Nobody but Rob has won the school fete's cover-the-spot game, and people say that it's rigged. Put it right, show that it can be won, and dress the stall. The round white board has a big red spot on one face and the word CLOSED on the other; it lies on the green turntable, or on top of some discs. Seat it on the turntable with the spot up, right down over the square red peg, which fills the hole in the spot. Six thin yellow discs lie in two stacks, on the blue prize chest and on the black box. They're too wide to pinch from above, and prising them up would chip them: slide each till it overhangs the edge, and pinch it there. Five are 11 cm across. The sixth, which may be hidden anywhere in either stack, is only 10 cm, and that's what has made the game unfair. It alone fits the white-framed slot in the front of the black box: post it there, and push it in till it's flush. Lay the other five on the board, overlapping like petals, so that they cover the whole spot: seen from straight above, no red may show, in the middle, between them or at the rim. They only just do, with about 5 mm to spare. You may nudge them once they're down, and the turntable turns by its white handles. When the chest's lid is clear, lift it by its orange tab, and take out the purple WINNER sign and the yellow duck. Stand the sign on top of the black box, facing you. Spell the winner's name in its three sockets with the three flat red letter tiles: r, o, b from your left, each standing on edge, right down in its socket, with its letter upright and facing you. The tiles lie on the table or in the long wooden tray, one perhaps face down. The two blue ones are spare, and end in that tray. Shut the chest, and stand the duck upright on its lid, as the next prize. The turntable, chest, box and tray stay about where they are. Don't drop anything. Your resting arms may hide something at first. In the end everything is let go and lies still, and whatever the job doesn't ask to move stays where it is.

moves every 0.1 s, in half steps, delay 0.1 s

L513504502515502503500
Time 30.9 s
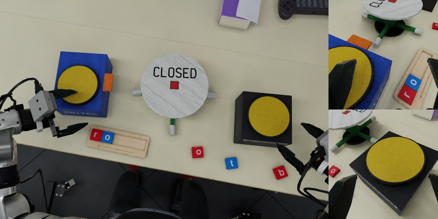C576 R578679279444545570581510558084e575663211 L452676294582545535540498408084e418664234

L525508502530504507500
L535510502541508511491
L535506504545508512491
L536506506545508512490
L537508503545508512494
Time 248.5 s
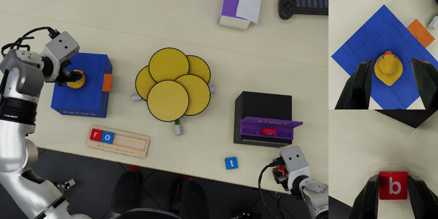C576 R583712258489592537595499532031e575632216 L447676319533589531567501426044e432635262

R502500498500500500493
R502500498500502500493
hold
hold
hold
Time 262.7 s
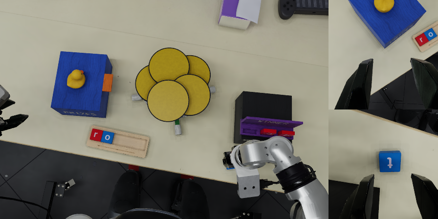C576 R549703263499600497401499488043e574650233 L422662290535584541574502433044e417628229

R502522500
R500518500
R500518498
R499522496500498500500
R501520496
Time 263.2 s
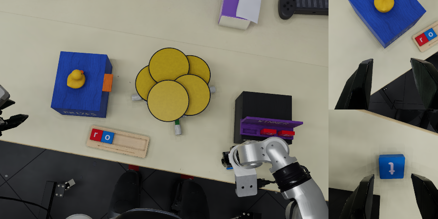C576 R549708264499600497401499488043e573653233 L422662290535584541574502433044e417628229

R500520498
R498520498
R499516496
R499510496
R499504496
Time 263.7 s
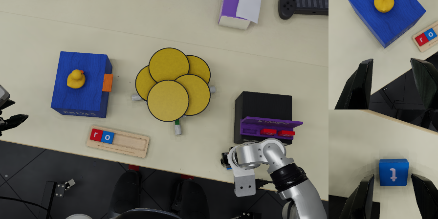C576 R549711264500600498401500488043e573656233 L422662290535584541574502433044e417628229

R499504494
R497504494
R499504494498498500480
R499502496498498500480
R497502496498498500488
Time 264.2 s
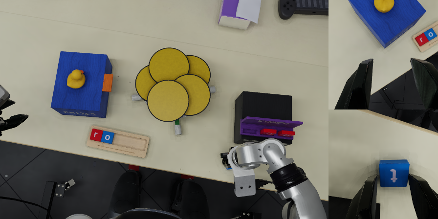C576 R550712264500600498401500488033e573656233 L422662290535584541574502433044e417628229

R498502498498500500493
R498502498498500500493
R500502498498500500493
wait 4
R488476502496500503490
R477450506495502507490
R450450515487504519490
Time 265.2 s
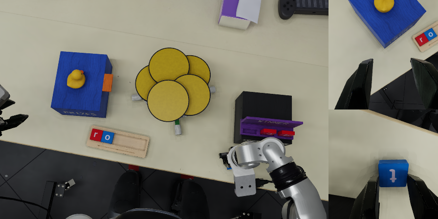C576 R549711264501600497401500486031e572656234 L422662290535584541574502433044e417628229

R432470516482506524490
R426486519478506526490
R426486519478506524490
R425484522478506526490
R426484519480508526490
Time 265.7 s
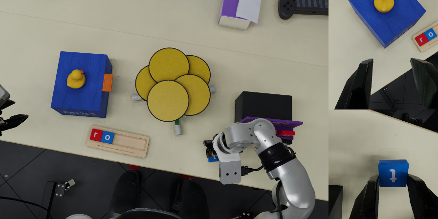C576 R533704269484597484402482489031e566653244 L422662290535584541574502433044e417628229

R431482514484512515490e468484534
R433480510489514506490e472478527
R430480506490514502490
R427484499490514502490
R423482504492516501490
